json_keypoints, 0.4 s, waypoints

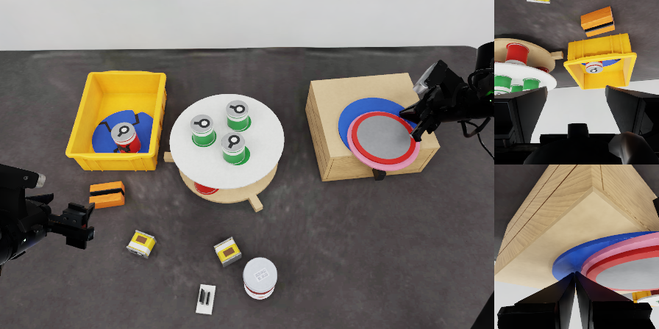R 489 -322 116, 44 45 -77, -73 69 -1, 0. L 257 270 202, 68 -18 -71, 26 97 1, 64. Camera 6 -3 734, 51 0 -86, -1 -100 -1
{"right": {"points": [435.9, -376.4, 208.7, 496.2, -329.1, 115.8, 481.7, -315.4, 115.6]}, "left": {"points": [175.3, 291.5, 287.0, 268.2, 310.7, 202.4, 246.5, 229.5, 201.9]}}

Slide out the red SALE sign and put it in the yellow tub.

{"right": {"points": [436.1, -373.7, 210.1, 495.1, -323.9, 117.6, 480.4, -310.3, 117.8]}, "left": {"points": [175.2, 291.1, 287.0, 268.3, 310.5, 202.5, 246.5, 228.9, 201.9]}}
